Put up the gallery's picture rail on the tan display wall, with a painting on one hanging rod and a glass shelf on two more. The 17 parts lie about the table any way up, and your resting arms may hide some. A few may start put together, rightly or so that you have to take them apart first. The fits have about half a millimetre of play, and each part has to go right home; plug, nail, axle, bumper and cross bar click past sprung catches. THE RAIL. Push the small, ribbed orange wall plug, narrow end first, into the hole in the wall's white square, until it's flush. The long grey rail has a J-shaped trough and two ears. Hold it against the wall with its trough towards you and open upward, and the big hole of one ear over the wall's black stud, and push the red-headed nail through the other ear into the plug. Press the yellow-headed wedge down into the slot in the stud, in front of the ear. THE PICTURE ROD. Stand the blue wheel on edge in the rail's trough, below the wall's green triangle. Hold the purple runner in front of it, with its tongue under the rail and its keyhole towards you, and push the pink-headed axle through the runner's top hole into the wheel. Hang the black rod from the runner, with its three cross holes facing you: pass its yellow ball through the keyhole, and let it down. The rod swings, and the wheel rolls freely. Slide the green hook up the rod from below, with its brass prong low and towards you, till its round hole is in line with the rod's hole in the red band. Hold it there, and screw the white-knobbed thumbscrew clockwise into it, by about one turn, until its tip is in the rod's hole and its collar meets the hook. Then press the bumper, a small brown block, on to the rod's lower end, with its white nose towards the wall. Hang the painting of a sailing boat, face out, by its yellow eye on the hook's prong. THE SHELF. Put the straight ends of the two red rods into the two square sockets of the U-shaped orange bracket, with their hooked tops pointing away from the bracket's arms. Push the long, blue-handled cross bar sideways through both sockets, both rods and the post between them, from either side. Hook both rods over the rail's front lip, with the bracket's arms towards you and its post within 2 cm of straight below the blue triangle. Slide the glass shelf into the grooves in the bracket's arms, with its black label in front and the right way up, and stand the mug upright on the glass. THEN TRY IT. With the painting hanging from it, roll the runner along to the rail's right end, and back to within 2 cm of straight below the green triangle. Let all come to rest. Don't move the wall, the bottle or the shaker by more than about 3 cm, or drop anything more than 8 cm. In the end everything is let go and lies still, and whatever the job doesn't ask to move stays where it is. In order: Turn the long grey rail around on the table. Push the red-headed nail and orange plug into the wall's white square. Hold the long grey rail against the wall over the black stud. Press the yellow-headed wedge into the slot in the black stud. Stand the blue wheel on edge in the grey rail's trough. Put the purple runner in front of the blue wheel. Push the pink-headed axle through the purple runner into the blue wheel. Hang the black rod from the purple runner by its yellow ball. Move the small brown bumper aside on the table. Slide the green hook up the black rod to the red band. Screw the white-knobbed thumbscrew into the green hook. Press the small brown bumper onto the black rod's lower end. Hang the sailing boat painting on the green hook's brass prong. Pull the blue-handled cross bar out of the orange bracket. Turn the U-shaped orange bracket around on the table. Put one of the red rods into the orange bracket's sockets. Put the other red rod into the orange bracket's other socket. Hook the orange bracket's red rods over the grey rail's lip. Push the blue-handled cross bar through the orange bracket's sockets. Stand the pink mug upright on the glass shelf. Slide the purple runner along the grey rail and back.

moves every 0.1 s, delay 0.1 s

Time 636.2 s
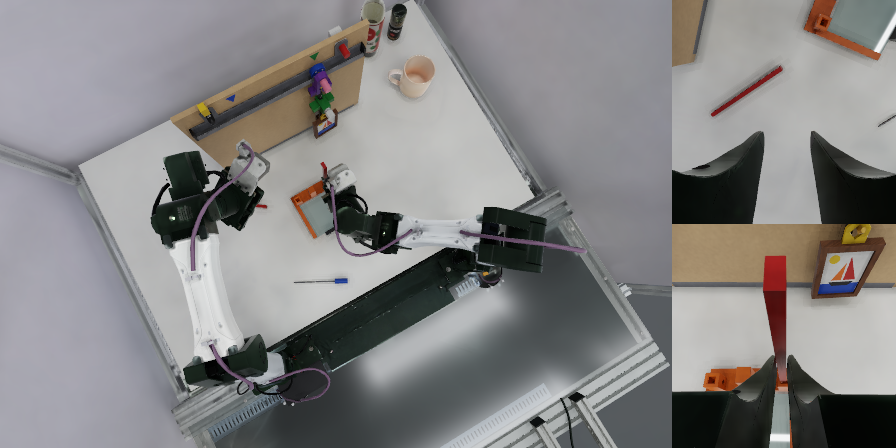C583 R496709308450524583586502551008 L452690286531588537578499437039

R503509500
R503509500500500497493
R503509500500500496493
R503509500499500496493
R503509500499500496493
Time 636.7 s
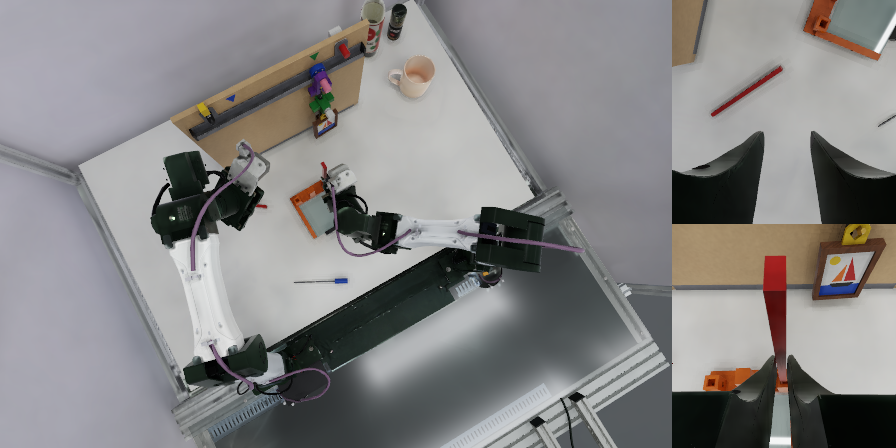C583 R496709308450523584586503550008 L452690286531588537578499437039

R503509500499500496493
R503509500499499496493
R503509500499499496493
R503509499499499496493
R502508498499499496493
R503508499500499496493
R503508499500500497493
R503508499500500497493
R503508499500500497493
R503507500500500497493
R503508500499500497493
R503508500499500497493
R503508500499500497493
R503507500500500497493
R503507499500500497493
R502505499499499497493
R502502500499499496493
R502500500499499496493
R501498499499498496493
R500495499499497496493
R499492499499497496493
R496482502
R496479503501499503493
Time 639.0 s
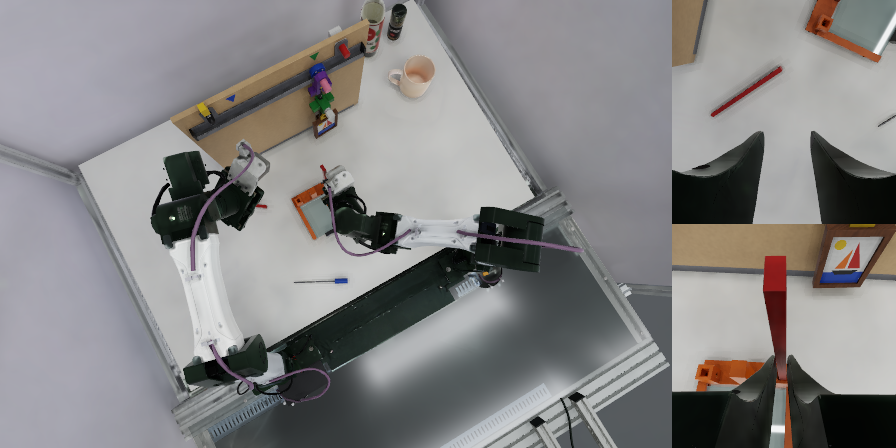C583 R496713307450528582585499553008 L452690287531588537578499437039

R496479502501499503493
R497479503501500503493
R497479503501500503493
R497479503501500503493
R497480502501500504493
R496480502502500505493
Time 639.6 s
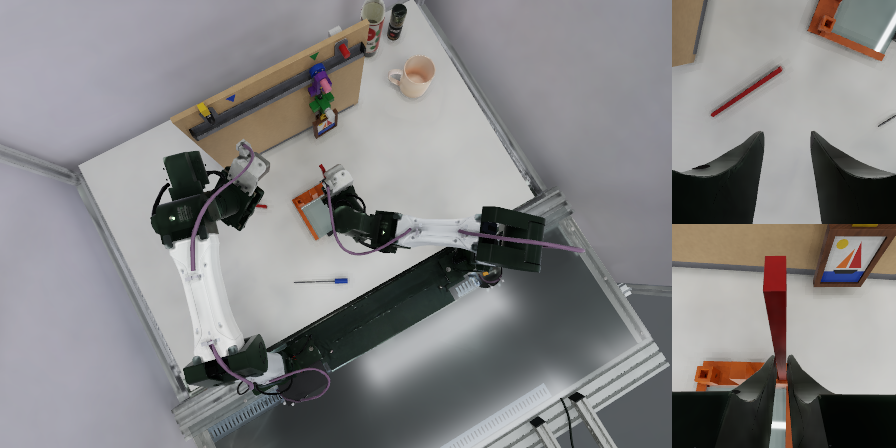C583 R497713307450531581584497554008 L452690287531588537578499437039

R495481502502501506493
R494481503502501507493
R494481503502501507493
R494482503502501508493
R494483503502501508493
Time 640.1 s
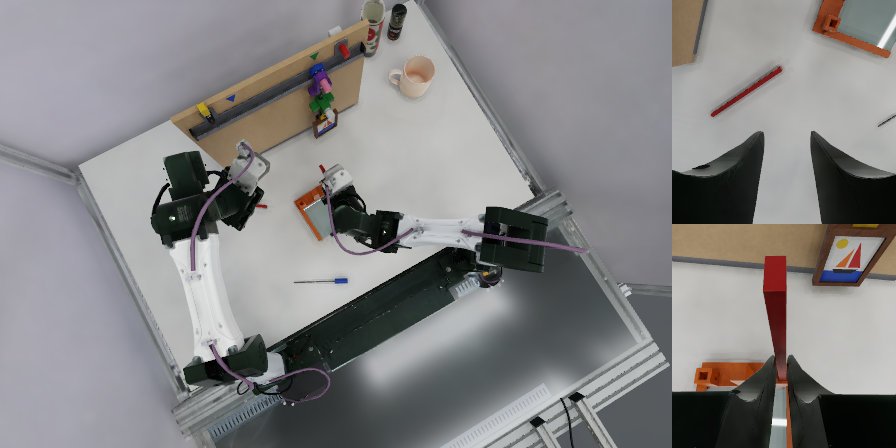C583 R497712306449531580584496554008 L452690287531588537578499437039

R495486503501501507493
R496490502501501505493
R498498501
R501506500
R503509500
